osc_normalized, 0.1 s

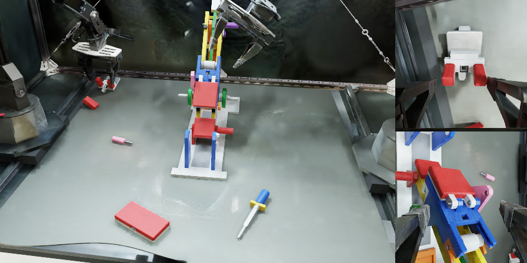R 114 -40 226, -52 47 -71, -4 82 57, 66. L 304 356 44, 15 -1 -99, -20 -98 -2, 66. Camera -745 -87 587, 82 11 -56, 13 -99 0

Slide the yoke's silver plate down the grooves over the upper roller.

[0.000, 0.000, 0.000, 0.000, 0.000, 0.000, -0.99, -0.005, 0.002, -0.002, 0.000, 0.000, 0.000, -0.88]
